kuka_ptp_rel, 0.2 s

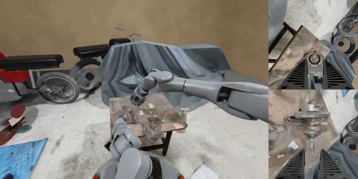R joints 0 -30 -82 -85 -36 -2 56, 544 22 128, 52 25 -82, 38 79 48, 52. L joints 84 -4 42 -126 -90 -72 38, 350 110 107, 80 16 -58, 33 69 65, 52. Base. Camera -127 26 628, 87 0 -50, 1 -100 0

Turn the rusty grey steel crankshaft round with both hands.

R: PTP_REL {A1 0.41, A2 -1.59, A3 0.22, A4 -2.97, A5 0.44, A6 -0.85, A7 1.31}
R: GRIP(53.6)
L: PTP_REL {A1 0.73, A2 0.03, A3 1.30, A4 -1.11, A5 3.14, A6 -0.70, A7 2.06}
L: GRIP(53.7)
